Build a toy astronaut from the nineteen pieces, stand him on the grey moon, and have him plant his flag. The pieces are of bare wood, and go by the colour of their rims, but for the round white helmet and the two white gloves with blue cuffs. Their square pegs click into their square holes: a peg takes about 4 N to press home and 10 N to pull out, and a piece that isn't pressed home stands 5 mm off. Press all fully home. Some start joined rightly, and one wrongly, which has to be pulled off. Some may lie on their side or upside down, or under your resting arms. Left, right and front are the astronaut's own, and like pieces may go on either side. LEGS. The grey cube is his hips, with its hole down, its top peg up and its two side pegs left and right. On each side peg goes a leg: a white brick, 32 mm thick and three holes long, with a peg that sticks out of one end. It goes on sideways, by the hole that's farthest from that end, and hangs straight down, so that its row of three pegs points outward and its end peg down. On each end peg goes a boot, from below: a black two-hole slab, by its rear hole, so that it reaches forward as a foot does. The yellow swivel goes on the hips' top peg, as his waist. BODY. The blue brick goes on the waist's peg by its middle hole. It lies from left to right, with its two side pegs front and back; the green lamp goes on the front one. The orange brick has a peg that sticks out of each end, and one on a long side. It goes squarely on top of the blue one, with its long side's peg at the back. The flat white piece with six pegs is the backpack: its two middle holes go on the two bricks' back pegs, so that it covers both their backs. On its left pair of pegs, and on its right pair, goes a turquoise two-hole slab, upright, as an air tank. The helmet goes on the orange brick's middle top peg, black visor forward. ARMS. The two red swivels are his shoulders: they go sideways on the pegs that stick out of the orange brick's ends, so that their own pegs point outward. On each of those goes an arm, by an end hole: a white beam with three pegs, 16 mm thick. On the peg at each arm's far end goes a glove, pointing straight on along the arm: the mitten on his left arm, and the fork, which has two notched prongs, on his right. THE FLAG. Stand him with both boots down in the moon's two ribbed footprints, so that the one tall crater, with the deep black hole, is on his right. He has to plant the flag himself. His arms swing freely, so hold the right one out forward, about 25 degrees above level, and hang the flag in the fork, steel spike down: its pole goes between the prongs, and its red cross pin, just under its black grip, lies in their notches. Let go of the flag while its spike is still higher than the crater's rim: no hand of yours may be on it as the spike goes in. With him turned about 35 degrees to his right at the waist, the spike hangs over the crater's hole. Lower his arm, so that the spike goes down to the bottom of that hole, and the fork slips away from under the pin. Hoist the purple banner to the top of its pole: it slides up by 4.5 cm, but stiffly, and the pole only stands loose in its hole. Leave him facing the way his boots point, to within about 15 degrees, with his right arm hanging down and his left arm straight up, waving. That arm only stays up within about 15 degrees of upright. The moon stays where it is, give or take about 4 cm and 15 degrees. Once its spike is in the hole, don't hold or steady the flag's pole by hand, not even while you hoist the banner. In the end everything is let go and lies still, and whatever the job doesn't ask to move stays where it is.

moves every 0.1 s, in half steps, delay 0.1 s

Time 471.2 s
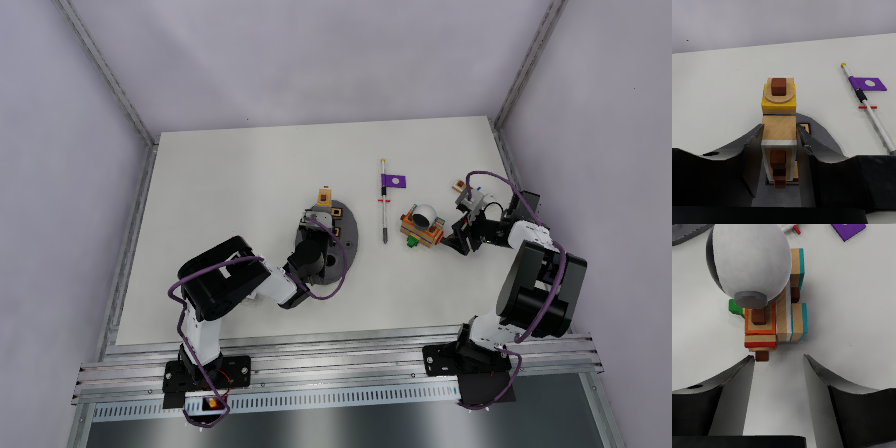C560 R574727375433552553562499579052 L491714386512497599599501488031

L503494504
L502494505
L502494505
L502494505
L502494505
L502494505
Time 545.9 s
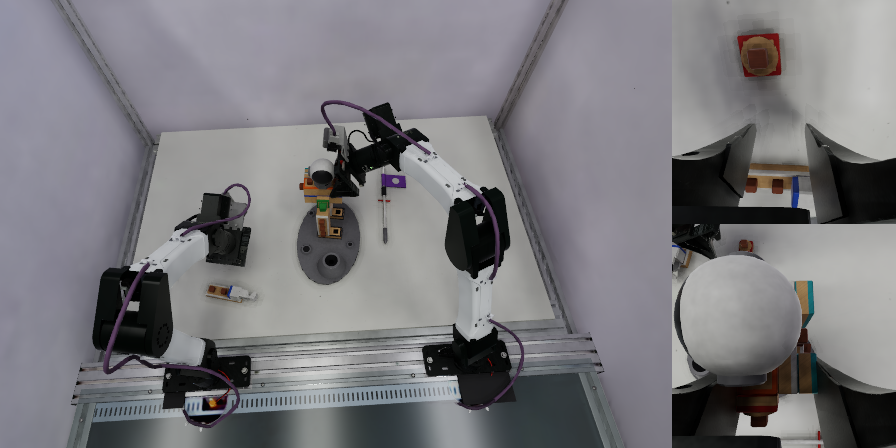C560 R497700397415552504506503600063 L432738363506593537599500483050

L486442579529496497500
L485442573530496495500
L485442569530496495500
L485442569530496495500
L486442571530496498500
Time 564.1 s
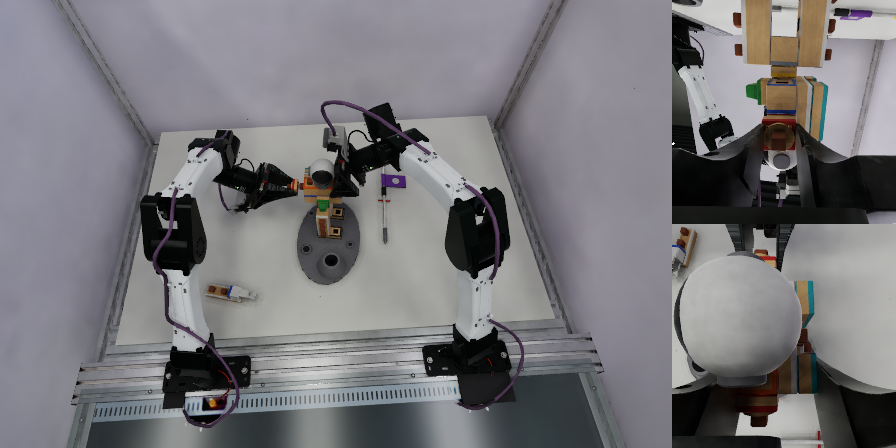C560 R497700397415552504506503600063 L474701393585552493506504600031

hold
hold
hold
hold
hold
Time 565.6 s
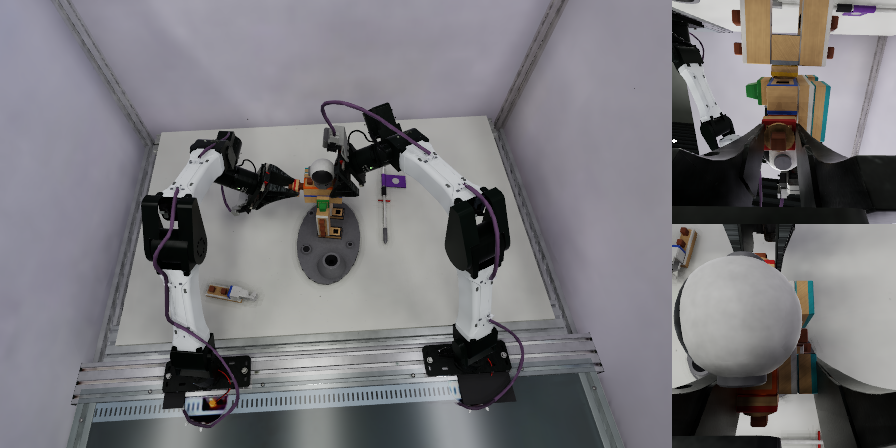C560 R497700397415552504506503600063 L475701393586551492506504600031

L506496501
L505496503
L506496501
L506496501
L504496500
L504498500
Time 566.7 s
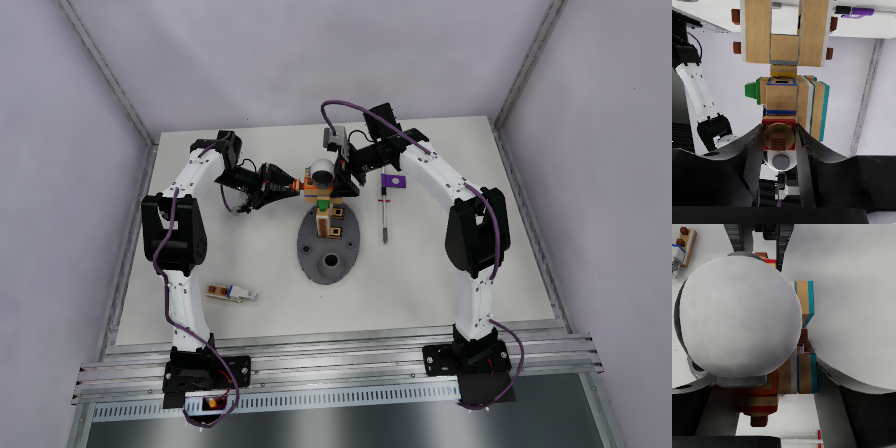C560 R497700397415553504507503600063 L476701393585551493505505600031

L502498501
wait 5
L506492501497502496490
L511486501497502494490
L512486499504502493490
L509492496507502490490
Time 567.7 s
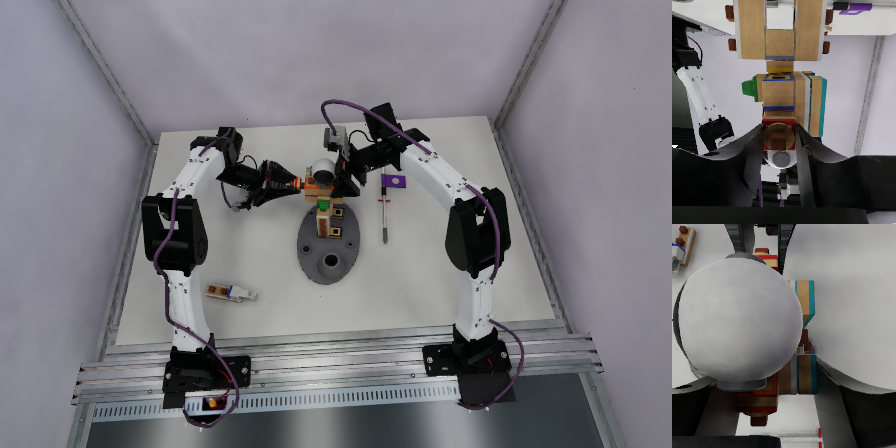C560 R497701397415553504507503600063 L476700394585553494506502600031

R496498500 L508490497498502490490
R496498500 L508490497489502490490
R496498500 L507486495497502489490
R496498500 L510484494506502488490
R494498499 L509486496500502487490
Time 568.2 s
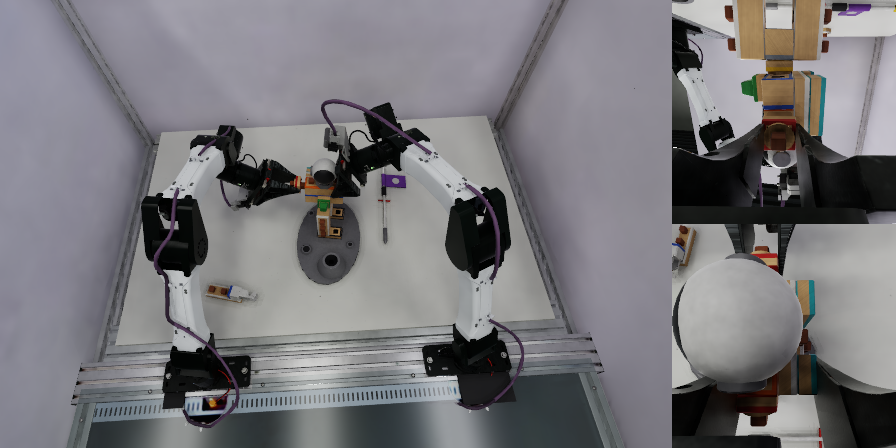C560 R498701397415553504507503600063 L476699394584554494506501600031

R494498499 L508488497493502487490
R494498499 L507494495492502489490
R494498499 L507500495494502490490
R494498499 L507506495494500490490
R494498499 L506512492493500492490
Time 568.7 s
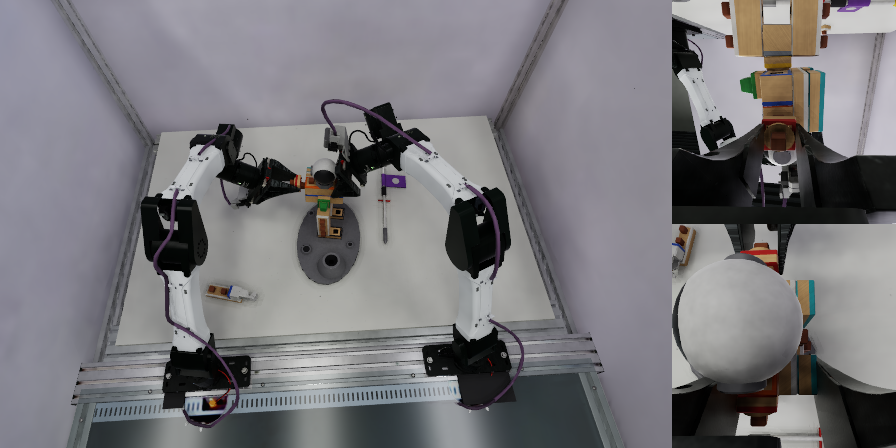C560 R498701397415553504507503600063 L476698394584554495506499600031

R494498499 L506516492490500493490
R494498499 L506516492490500493490
R494498499 L506516492490500493490
R494498499 L506516492490500493490
R494498499 L506516492490500493490
R494498499 L506516492490500493490
R494498499 L506516492490500493490
R494498499 L505516491492500494490
R494498499 L505516491491500495490
R494498499 L505516491491500495490
R494498499 L505516491492502498490
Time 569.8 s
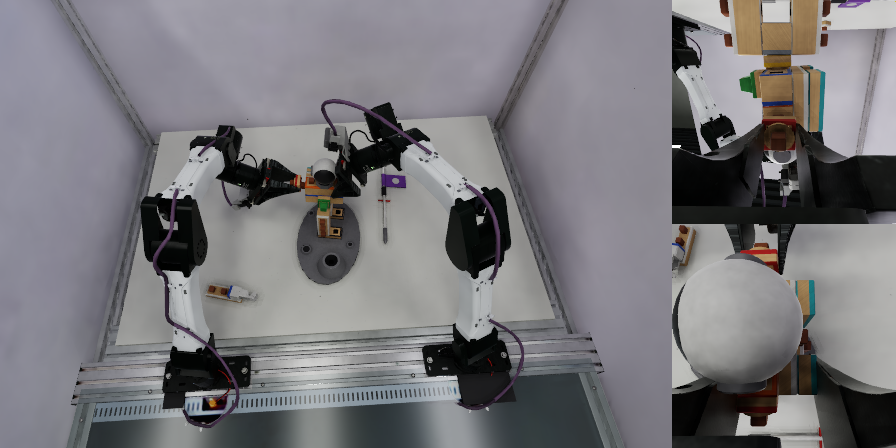C560 R498701397415553504507503600063 L477698394586552495506499600031

R494498499 L505516491492502498490
R494498499 L505516491492502498490
R494498499 L505516491492502498490
R494498499 L507518490485502503490
R494498499 L508522488480502508490
R494498499 L509524491489502508490
R494498499 L507526495498502508490
R494498499 L507526490490502506490
R494498499 L509526487481502506490
R494498499 L508530488487502507490
R494498499 L508532493499502506490
R494498499 L507530490492502507490
R494498499 L507530486483502507490
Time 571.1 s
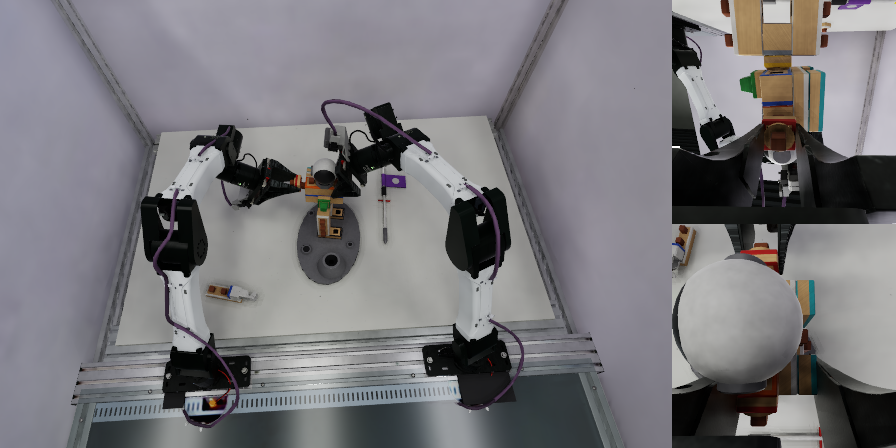C560 R498701397415553504507503600063 L477698394585552495506500600031

R494498499 L508526488486502506490
R494498499 L508520493488502505490
R494498499 L508518493491502504490
R494498499 L508514493491502504490
R494498499 L510516494491502504490
R494498499 L510516494491502504490
R494498499 L510516494491502504490
R494498499 L510516494491502504490
R494498499 L508516493491502504490
R494498499 L508516493491502504490
R494498499 L510516494491502504490
R494498499 L510516494491502504490
R494498499 L508516493491502504490
R494498499 L508516493491502504490
R494498499 L508516493491502504490
R494498499 L508516493491502504490
R494498499 L510516494491502504490
R494498499 L491510495489502503490
R494498499 L479506498489502503490
R494498499 L469502500489502503490
R494498499 L469508500489500503490
R494498499 L464518500487498503490
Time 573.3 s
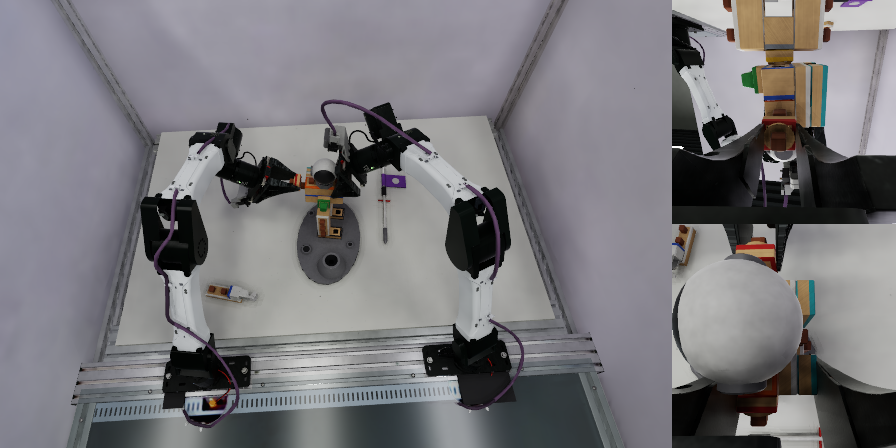C560 R498701397415553504507503600063 L476696393585553493508499600031

R496498500 L460528499487496503490
R496498500 L461530502489496503490
R496498500 L470530505489494503490
R496498500 L477530506489494503490
R496498500 L483530507487492504490
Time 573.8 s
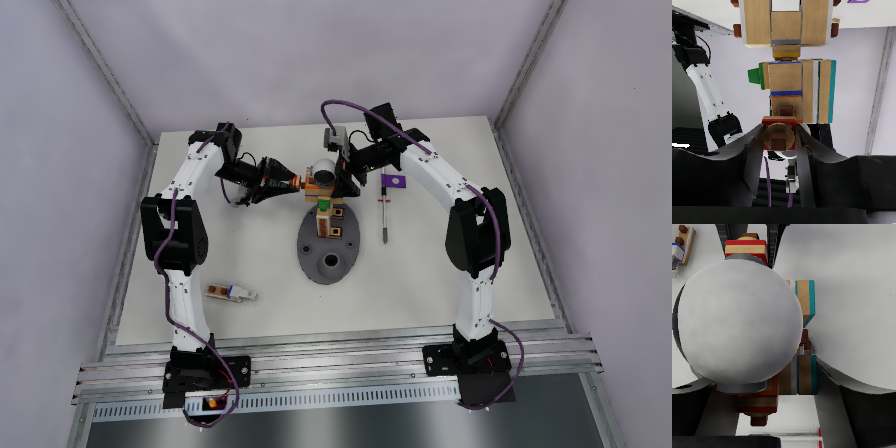C560 R498701397415553504507503600063 L476696392585553492510499599031

R496498500 L481530506489494503490
R496498500 L485530508489492503490
R496498500 L490530506488492505490
R496498500 L490530506488494505490
R496498500 L487530507490494506490
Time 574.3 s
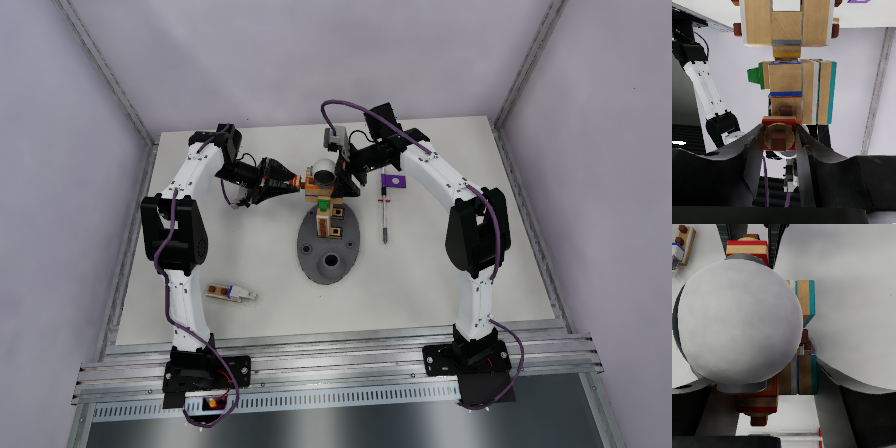C560 R498701397415553504507503600063 L476696392585552492509501600031

R496498500 L488528505493496505490
R496498500 L488528505493496505490
R496498500 L488528505493496505490
R496498500 L488528505493496505490
R496498500 L488528505493496505490
R496498500 L488526505495496506490
R496498500 L489522503495496506490
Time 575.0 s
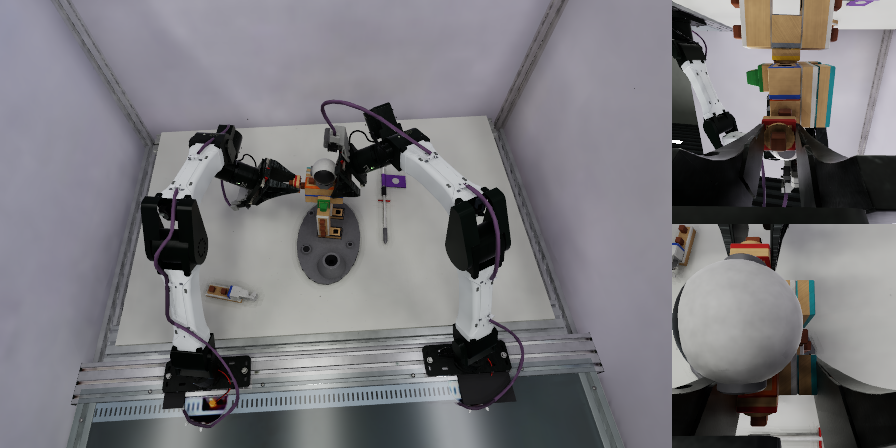C560 R498701397415553504507503600063 L476697392585551492508503600031

R496498500 L489518503495498506490
R496498500 L489514503497498505490
R496498500 L491508504
R496498500 L495500502
R496498500 L496496503
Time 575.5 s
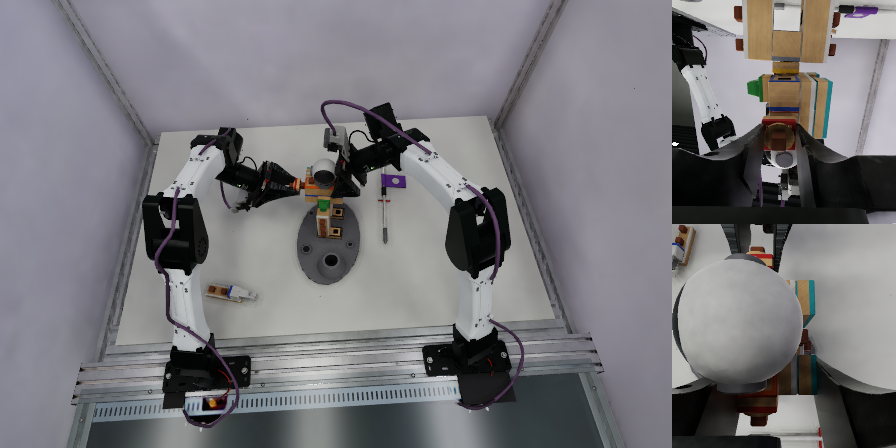C560 R498701397415553504507503600063 L476700392584553491508505600031

R496498500 L497494501
R496498500 L497494501
R496498500 L497494501
R496498500 L497494501
R496498500 L497494501
R496498500 L497494501
R496498500 L499494502
L500494500
L500494500
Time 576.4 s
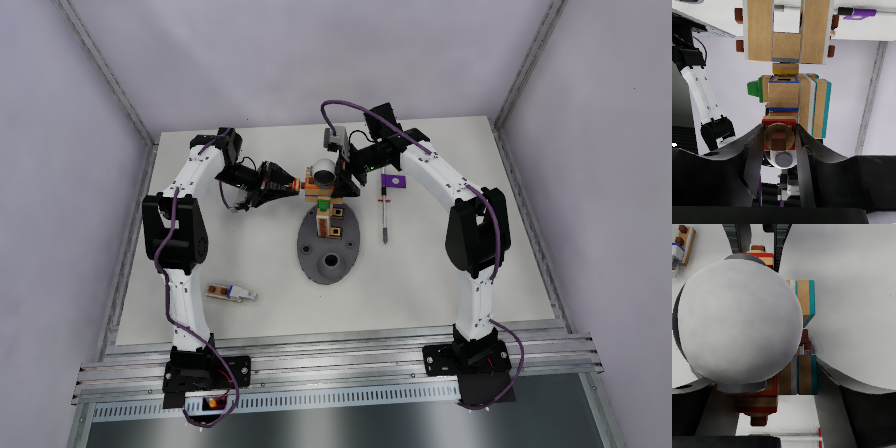C560 R498701397415553504507503600063 L475700393584554491507505600031

R496498500
hold
L501498503
L499498506502502496490
L500500504
L500502504
R496498500 L500508500
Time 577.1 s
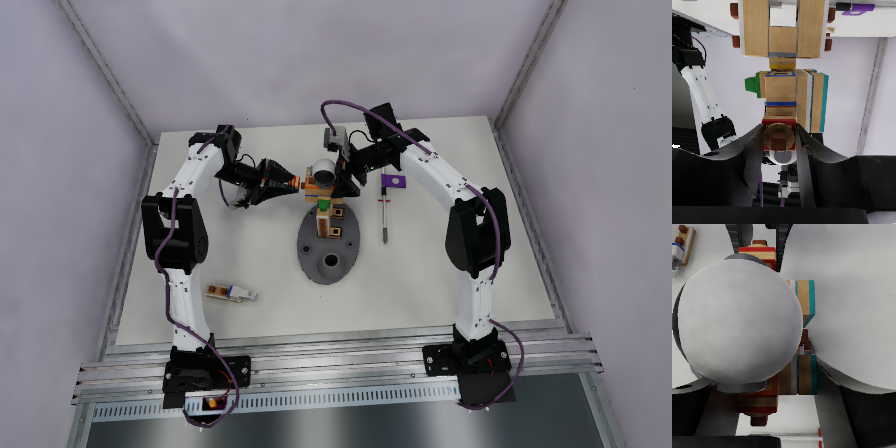C560 R498701397415553504507503600063 L475699393584554492508503600031

L503508499
R496498500 L502506501
L502506501
L502506501
hold
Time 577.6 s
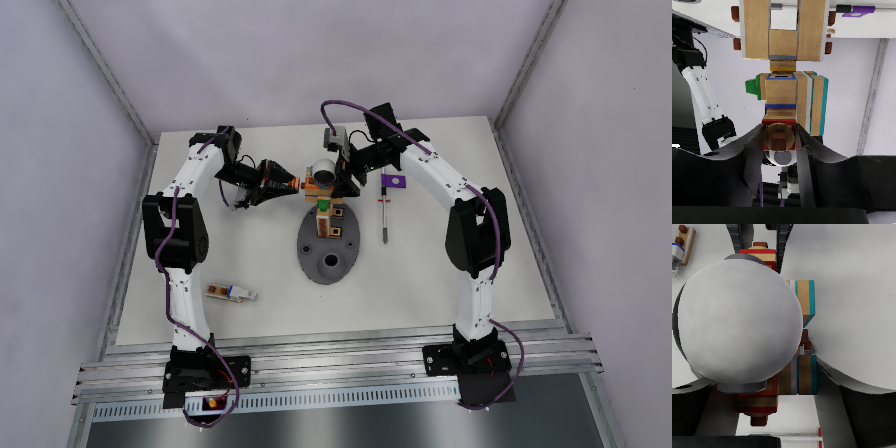C560 R498701397415553504507503600063 L475700393584554491508504600031

hold
L501494498
L501496498
hold
hold
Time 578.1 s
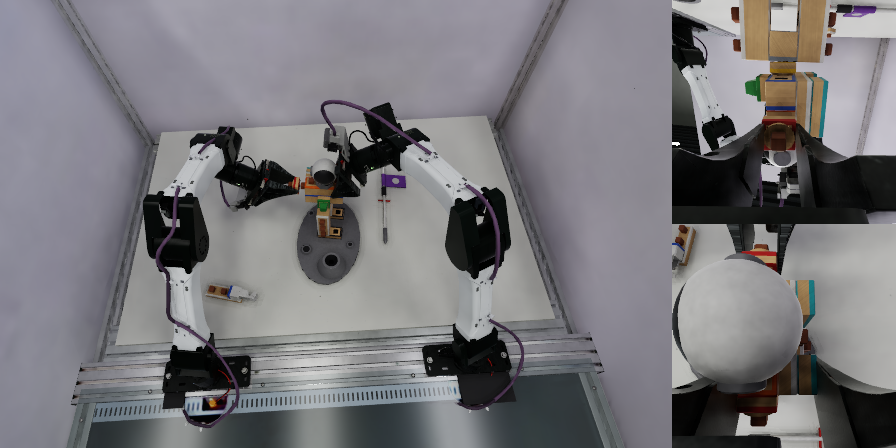C560 R498701397415553504507503600063 L475700393584553491508504600031

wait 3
L501498498
L504498497499500502490
L508498497
L510498498
L513498497
L514498498
L514498498
L512498499
L513498497
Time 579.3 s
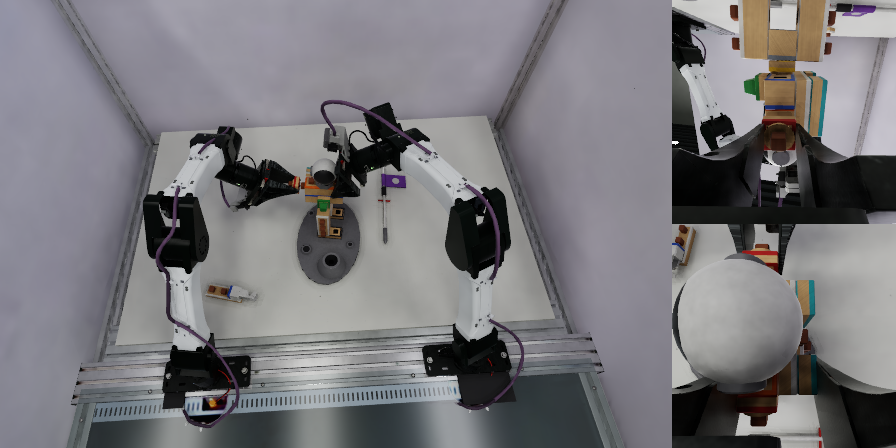C560 R497701397415553504507503600063 L475700394585553491508504600031

L511498497
L511498497
L511498497
L511498497
L506498497
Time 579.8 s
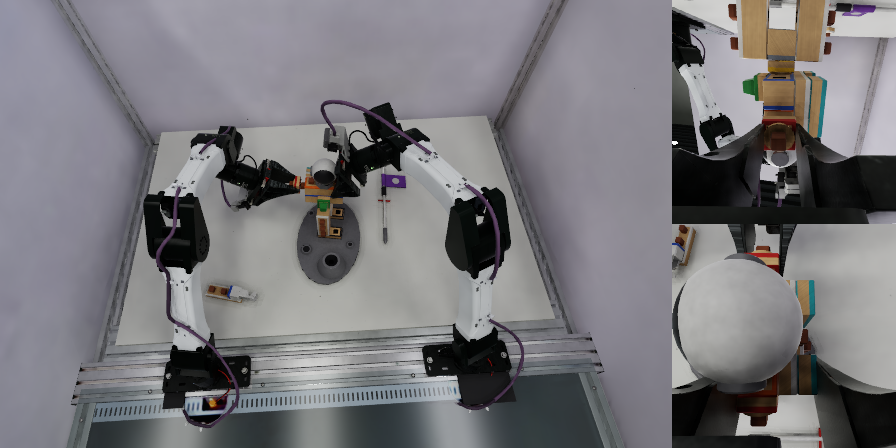C560 R497701397415553504507503600063 L476700394585553491508505600031

L504498497
L505498496
L504496497
L504496497
L504496497
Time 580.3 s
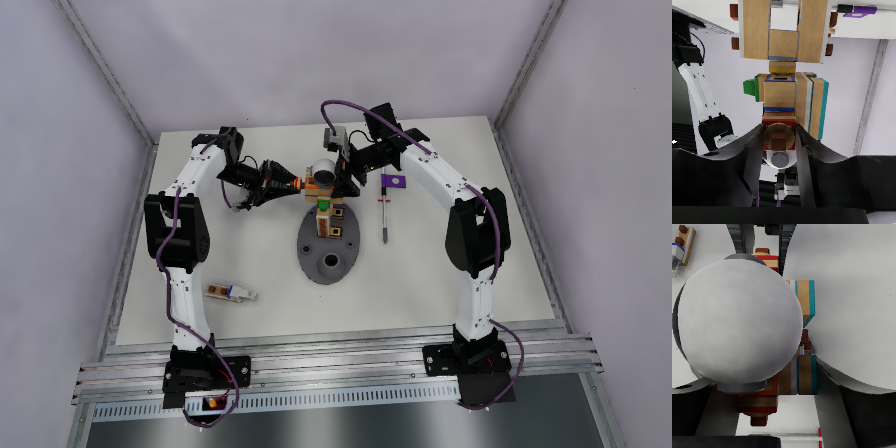C560 R498701397415553504507503600063 L476700394585553491507506600031

L504496497
hold
L493498501
L493498501
L493498501
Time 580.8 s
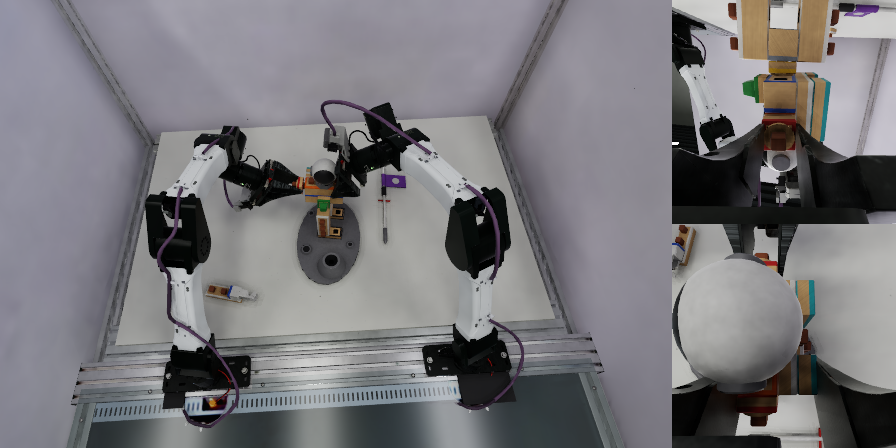C560 R497701397415553504507503600063 L478700393584553491508505600031

L493498501
L495498502
R488492496502496505490 L512502495495502497490
R479484493503492506490 L531504489489504494490
R479484493503492506490 L529504488489504494490
R471478492506490510490 L534502486486504493490
R463474490509488514490 L538500484484506492490
R463474490509488514490 L537500485497508492490
R464474491507488513490 L537500485512508490490
